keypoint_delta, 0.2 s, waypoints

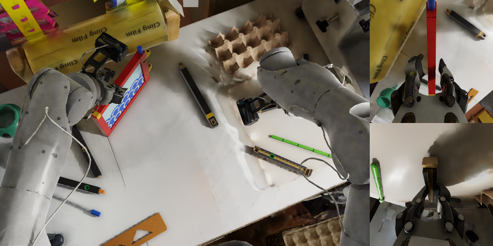R 273 1050 396, 25 97 8, -30 -1 95, 19. L -167 911 383, 26 86 44, 85 1 -53, 35. Camera 1063, 0 95 30, 100 0 0

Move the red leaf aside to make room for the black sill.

R500500500496500515505500485 L500496497503501498496501503
